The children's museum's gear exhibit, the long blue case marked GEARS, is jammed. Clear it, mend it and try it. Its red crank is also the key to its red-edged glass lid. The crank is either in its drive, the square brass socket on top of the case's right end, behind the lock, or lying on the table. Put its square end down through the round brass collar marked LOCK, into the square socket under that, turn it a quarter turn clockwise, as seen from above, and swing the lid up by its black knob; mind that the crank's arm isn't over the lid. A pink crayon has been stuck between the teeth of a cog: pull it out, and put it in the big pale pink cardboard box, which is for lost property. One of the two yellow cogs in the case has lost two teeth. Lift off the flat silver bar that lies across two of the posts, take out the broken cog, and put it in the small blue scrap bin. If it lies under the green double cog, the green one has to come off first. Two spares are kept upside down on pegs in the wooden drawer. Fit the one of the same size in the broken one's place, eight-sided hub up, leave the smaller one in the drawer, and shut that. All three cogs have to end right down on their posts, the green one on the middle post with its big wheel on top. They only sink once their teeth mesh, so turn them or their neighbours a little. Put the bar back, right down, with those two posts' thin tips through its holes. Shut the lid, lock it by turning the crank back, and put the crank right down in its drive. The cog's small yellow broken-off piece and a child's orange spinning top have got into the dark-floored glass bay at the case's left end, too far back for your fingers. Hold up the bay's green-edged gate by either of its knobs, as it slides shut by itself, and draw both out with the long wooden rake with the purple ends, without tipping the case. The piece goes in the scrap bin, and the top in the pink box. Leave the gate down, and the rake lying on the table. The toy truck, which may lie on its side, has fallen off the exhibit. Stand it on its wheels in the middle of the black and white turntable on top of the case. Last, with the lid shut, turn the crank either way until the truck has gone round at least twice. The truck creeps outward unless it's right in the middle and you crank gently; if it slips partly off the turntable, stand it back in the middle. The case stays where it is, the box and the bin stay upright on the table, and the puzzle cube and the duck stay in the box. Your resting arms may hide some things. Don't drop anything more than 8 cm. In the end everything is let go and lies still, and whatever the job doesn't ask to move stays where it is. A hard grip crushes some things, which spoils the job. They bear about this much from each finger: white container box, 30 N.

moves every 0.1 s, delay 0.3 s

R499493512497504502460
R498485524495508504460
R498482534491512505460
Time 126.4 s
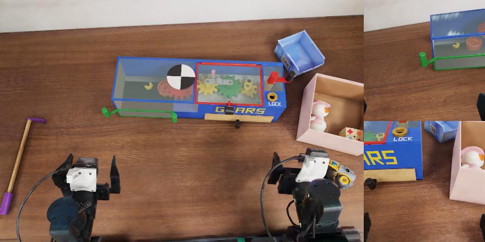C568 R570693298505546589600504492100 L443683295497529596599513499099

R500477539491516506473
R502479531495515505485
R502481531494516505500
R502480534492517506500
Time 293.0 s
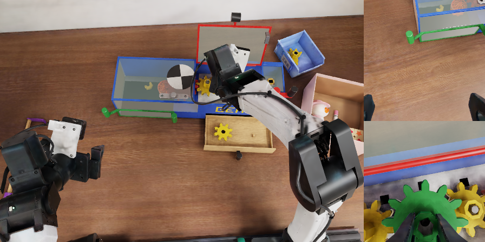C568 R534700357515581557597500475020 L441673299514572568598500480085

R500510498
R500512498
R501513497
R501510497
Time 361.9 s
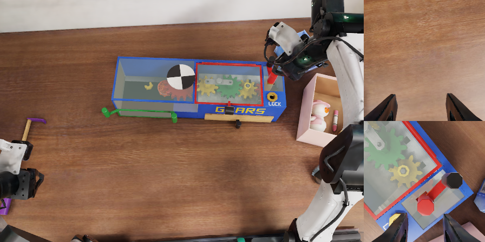C568 R562678355472592526568500573033 L401696284509593535599494490044

R501505501 L457519486489501505500
L459517485489501505500
L462515486490501505500
L469511489492501504500
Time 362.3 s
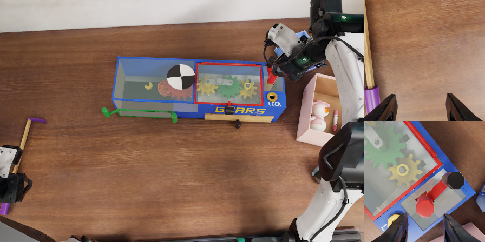C568 R562680355473593524568501573033 L390702281507596526599495491044

L473508489493501504500
L476506490494500504500
L479505490494500503500
L481504492495500503500
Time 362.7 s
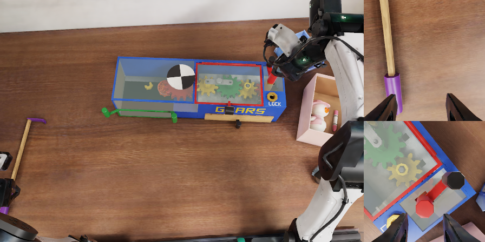C568 R562680355473593524568501573033 L381707277506598517600496491044

L483503493496501503500
L485503493496501502500
L485503493496501502500
L486503493496500502500
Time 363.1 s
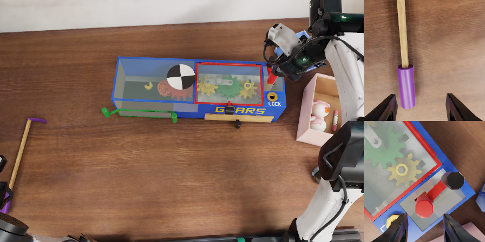C568 R562680355473593524568501573033 L377709275504599512600497492044

L487503493496500502500
L489502495497500501500
L491501496
L494501497
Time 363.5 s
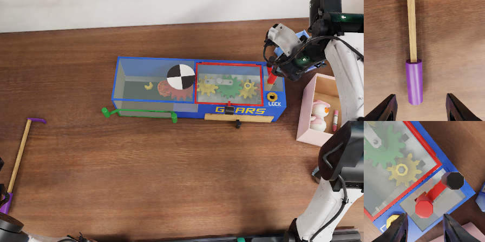C568 R562680355473593524568501573033 L374710273503600509600498493044

L495500497
L495500497
L495500498
L496501498
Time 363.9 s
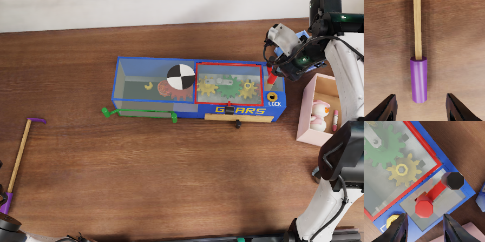C568 R562680355473593524568501573033 L373710273502600509600498493044

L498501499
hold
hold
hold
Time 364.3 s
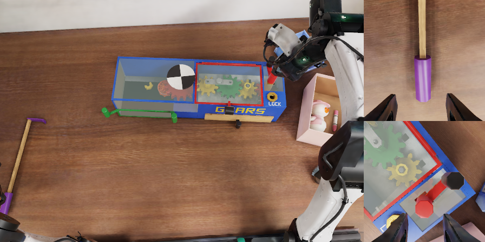C568 R562680355473593524568501573033 L372710273502600508600499493044

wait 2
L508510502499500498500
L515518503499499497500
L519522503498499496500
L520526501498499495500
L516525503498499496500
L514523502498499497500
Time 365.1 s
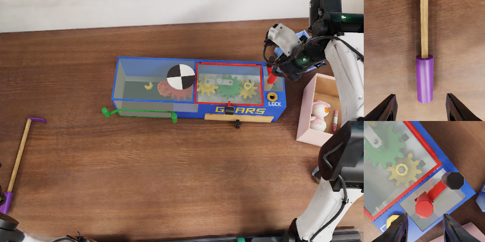C568 R562680355473593524568501573033 L373713272502600507600498493044

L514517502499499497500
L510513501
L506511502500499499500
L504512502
